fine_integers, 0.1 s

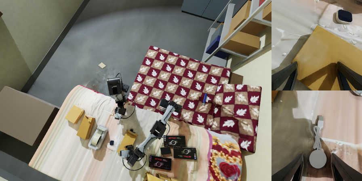R 271 -151 37, 56 12 -82, 19 -98 -2, 49. L 552 29 51, 24 -56 -80, -89 -45 5, 70. Camera 326 39 1331, -27 -11 -96, -37 93 0
27102,-15127,3715,-29151,-2631,-9071,4939,55178,2901,5079,22880,-13733,7292,7047

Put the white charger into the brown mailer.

26988,-15274,3635,-29235,-2587,-9079,3645,54508,2958,3900,23026,-13728,6875,7086
